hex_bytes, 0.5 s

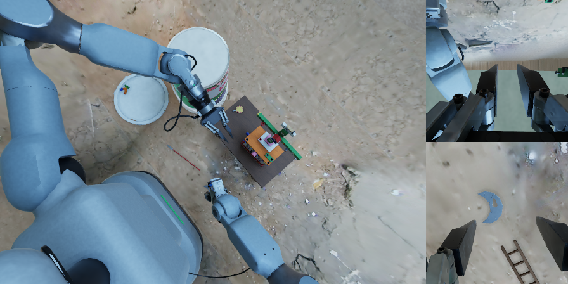R 6 1102 -82, -14 98 13, 96 10 26, 62. L 57 755 118, 58 44 -69, 77 0 64, 20. Camera 1205, 0 99 14, 100 0 0

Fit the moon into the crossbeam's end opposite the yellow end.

7AF78F8E67616DC7856418BD7948167FF78E806CB1
